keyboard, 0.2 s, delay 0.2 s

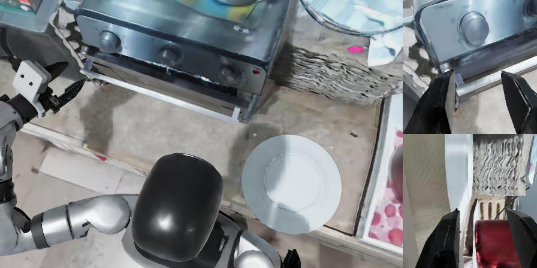R 216 905 -35, 14 8 99, 1 -100 8, 43. L -252 642 310, 58 32 74, 76 12 -64, 43. Camera 950, 0 96 28, 100 0 0

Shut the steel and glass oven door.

-
